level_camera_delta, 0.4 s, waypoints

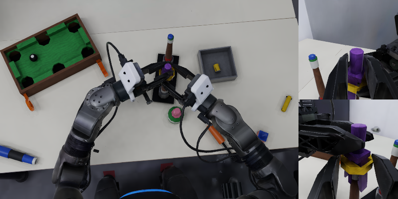R 45 761 273, -77 0 64, 64 -1 77, 37. L 41 735 275, 89 -1 46, 46 -1 -89, 20. Camera 946, 0 96 26, 100 0 0

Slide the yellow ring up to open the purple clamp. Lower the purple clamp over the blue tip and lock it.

R500500499500500500463 L500500500500500500518
